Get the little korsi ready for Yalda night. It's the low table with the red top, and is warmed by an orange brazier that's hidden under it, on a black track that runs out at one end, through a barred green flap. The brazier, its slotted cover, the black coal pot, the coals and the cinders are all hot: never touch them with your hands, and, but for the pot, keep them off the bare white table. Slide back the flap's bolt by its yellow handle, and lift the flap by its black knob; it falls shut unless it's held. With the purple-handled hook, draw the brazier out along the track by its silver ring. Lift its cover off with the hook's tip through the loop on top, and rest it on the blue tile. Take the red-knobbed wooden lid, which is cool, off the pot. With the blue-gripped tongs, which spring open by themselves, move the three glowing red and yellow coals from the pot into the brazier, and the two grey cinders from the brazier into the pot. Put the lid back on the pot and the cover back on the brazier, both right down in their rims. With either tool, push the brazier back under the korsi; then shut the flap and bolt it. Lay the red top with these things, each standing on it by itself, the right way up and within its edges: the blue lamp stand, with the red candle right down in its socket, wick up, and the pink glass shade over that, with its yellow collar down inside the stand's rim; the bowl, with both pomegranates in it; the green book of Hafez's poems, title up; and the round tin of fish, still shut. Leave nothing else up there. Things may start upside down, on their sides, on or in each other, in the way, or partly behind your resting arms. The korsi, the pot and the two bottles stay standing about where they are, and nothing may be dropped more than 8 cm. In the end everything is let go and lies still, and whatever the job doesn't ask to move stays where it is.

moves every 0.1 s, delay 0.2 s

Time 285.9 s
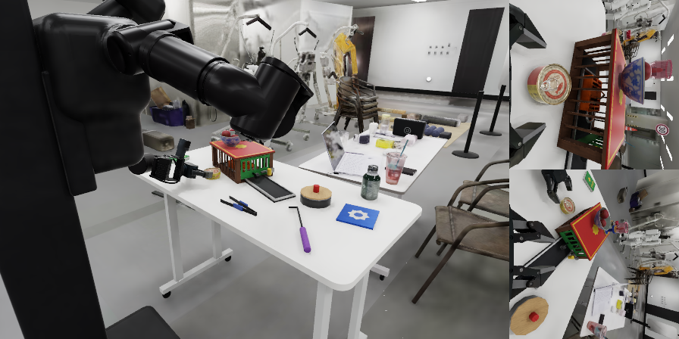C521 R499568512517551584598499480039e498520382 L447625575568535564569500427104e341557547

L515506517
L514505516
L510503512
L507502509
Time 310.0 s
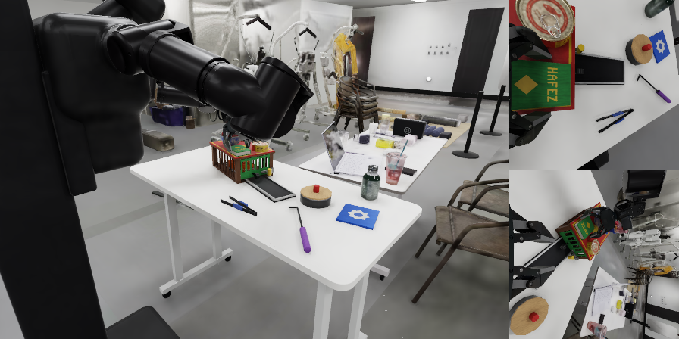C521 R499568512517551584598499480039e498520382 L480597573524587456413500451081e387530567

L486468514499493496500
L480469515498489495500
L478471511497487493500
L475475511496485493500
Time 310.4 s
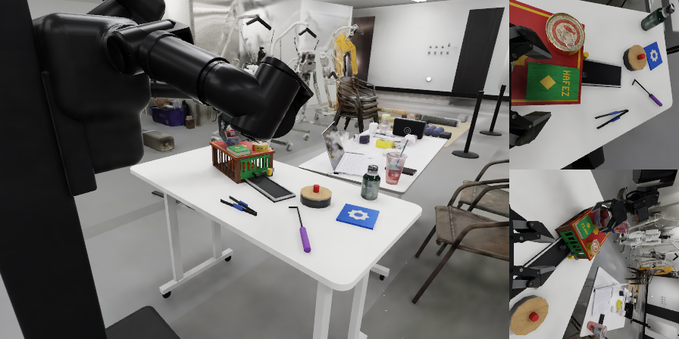C521 R499568512517551584598499480039e498520382 L474585579534584458420503441081e375528571

L474477509496484493500
L473481509496484493500
L473483509496484492500
L472487510496484493500
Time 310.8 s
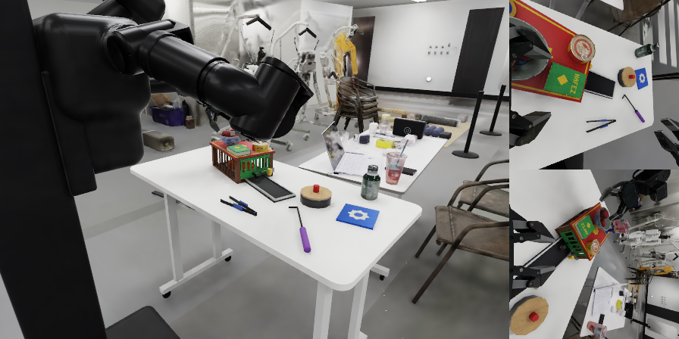C521 R499568512517551584598499480039e498520382 L466577583550578462434506425081e358527574

L472489510496484493500
L472490510496484493500
L472492511496484493500
L472495511496484493500e460492487
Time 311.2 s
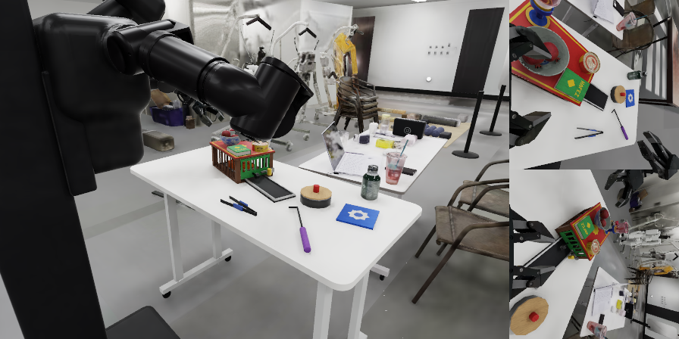C521 R499568512517551584598499480039e498520382 L456571588566569471455507411081e340525572

L472498510496484494500e462489487
L482500504497491497500
L484502504498492497500
L486501505497490495500
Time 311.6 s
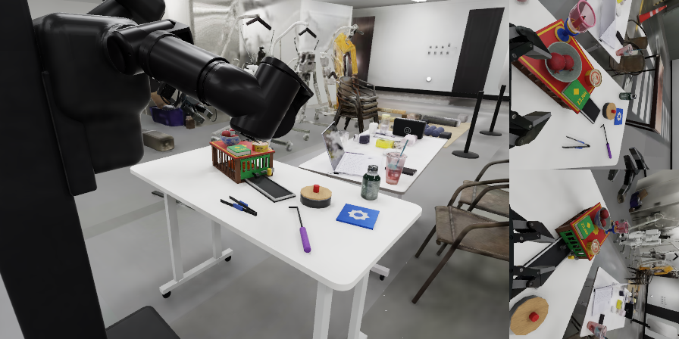C521 R499568512517551584598499480039e498520382 L446570592577561483476504403081e325520568

L482504506497491497500
L489503502499495498500
L492502502499496498500
L493501502498495498500
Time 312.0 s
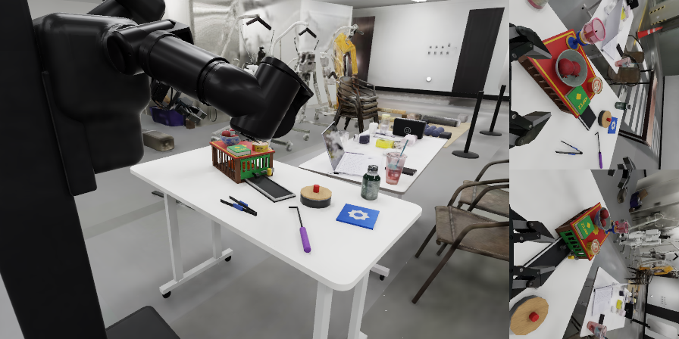C521 R499568512517551584598499480039e498520382 L441570594581557490487502401081e319515566

L492501503499495498500
L492501502499496498500
L493502502499497499500
L494501502499497499500
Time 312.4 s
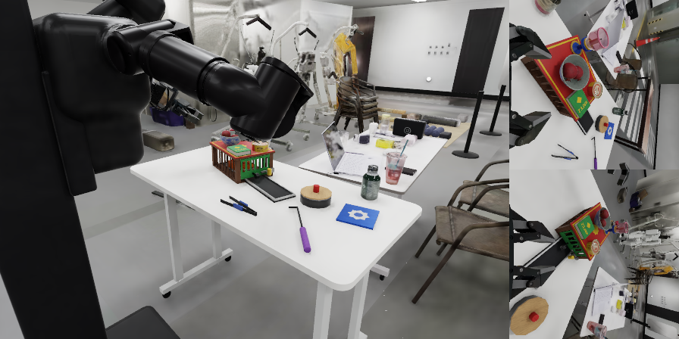C521 R499568512517551584598499480039e498520382 L438570595583555494493501400081e317511565

L494500502499496498500
L496501501
L498503499
hold
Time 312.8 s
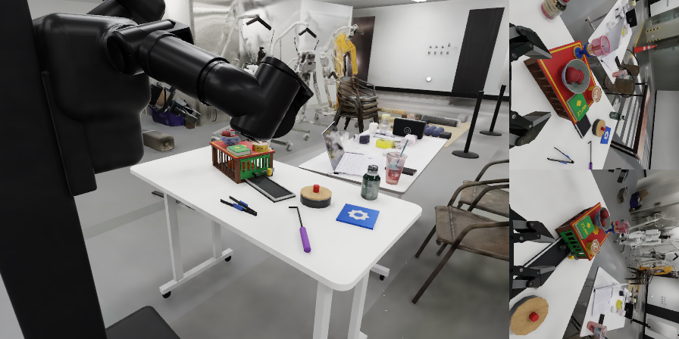C521 R499568512517551584598499480039e498520382 L436571597585553498497500400081e316509565

hold
hold
hold
hold
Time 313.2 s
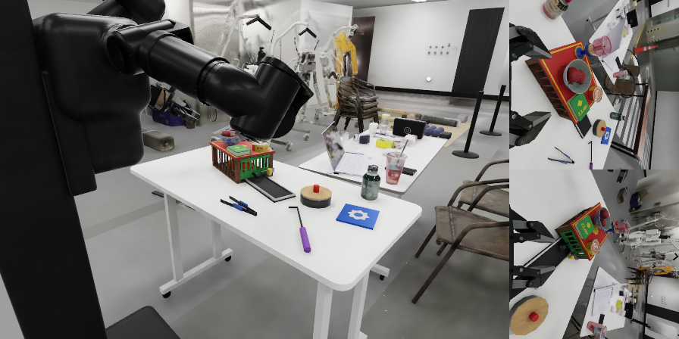C521 R499568512517551584598499480039e498520382 L436571597584553498497500400081e316508565

hold
hold
hold
hold
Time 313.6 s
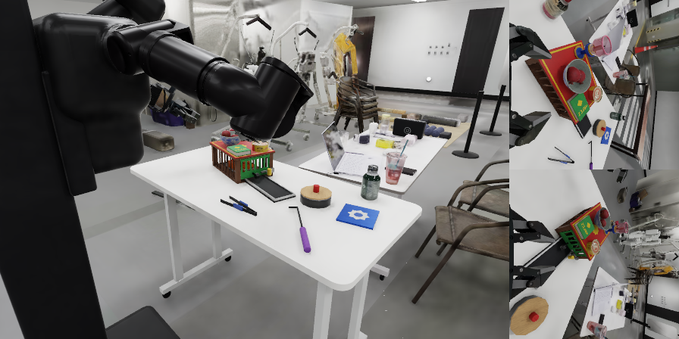C521 R499568512517551584598499480039e498520382 L436571597585553498497500400081e316508565

hold
hold
hold
hold
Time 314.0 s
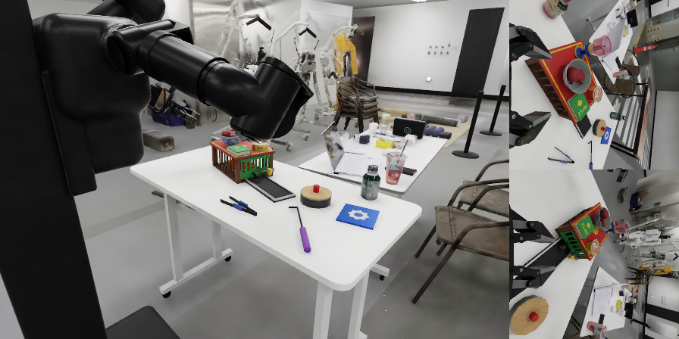C521 R499568512517551584598499480039e498520382 L436571596585553498497500400081e316508565

done
